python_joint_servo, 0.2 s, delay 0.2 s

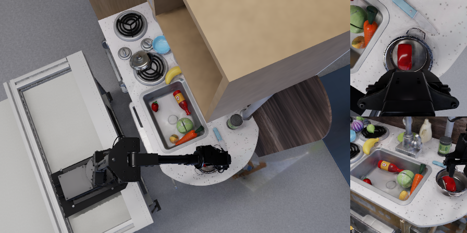R joints -21 23 5 3 67 -59, 331 -121 143, -6 5 -100, 61 -79 -8, 39. Camera 202 -130 1060, 9 21 -97, 91 -41 0
arm.servo_j([-0.367, 0.394, 0.087, 0.055, 1.165, -1.036])
arm.gripper.move(0.039)

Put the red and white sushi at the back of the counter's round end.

arm.servo_j([-0.319, 0.477, 0.130, 0.057, 1.051, -0.998])
